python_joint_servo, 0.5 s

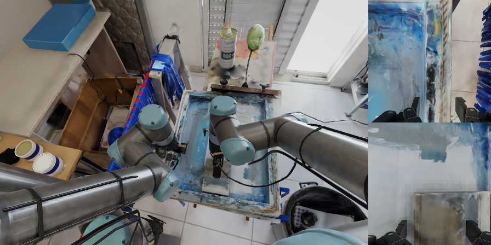R joints 115 -74 120 -122 -84 291, 319 45 24, -25 -1 -97, -97 -6 25, 87. L joints 58 -96 148 -145 -88 -37, 341 236 29, 7 1 -100, -8 100 0, 57. Camera 58 16 775, 49 24 -84, 25 -96 -13
right.servo_j([2.006, -1.295, 2.087, -2.128, -1.472, 5.083])
right.gripper.move(0.087)
left.servo_j([1.007, -1.676, 2.582, -2.533, -1.528, -0.637])
left.gripper.move(0.057)

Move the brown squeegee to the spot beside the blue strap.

right.servo_j([2.015, -1.305, 2.116, -2.140, -1.470, 5.092])
right.gripper.move(0.088)
left.gripper.move(0.056)
